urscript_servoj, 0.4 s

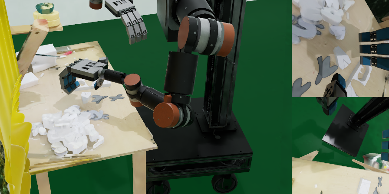R joints 159 -68 7 82 -29 59 -87, 281 -170 148, -5 -13 -99, -9 -99 13, 139, tips -101 -33 150, -163 -199 128, -133 -216 127, -103 -233 125. L joints -104 -61 -41 105 -136 14 -70, 515 203 55, 6 -1 -100, 99 -11 6, 58, tips -102 58 139, -110 132 141, -82 147 140, -51 157 134. Torso joints 440. Base. Camera 475 1849 1107, -11 -82 -56, -99 13 0
servoj([2.7687, -1.1794, 0.1187, 1.4276, -0.5138, 1.0361, -1.5115]) # right
rq_move(5) # right
set_thumb([-0.101, -0.033, 0.150]) # right
set_index([-0.163, -0.199, 0.128]) # right
set_middle([-0.133, -0.216, 0.127]) # right
set_ring([-0.103, -0.233, 0.125]) # right
servoj([-1.8181, -1.0614, -0.7109, 1.8286, -2.3815, 0.2372, -1.2185]) # left
rq_move(153) # left
set_thumb([-0.102, 0.058, 0.139]) # left
set_index([-0.110, 0.132, 0.141]) # left
set_middle([-0.082, 0.147, 0.140]) # left
set_ring([-0.051, 0.157, 0.134]) # left
set_torso([0.440])
set_base([0.000, 0.000, 0.0000])

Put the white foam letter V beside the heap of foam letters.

rq_move(1) # right
set_thumb([-0.102, -0.034, 0.149]) # right
set_ring([-0.103, -0.233, 0.126]) # right
servoj([-1.7820, -1.1164, -0.7273, 1.8402, -2.4092, 0.3525, -1.1418]) # left
rq_move(151) # left
set_thumb([-0.102, 0.059, 0.139]) # left
set_ring([-0.051, 0.156, 0.134]) # left
set_base([0.000, 0.000, 0.0001])
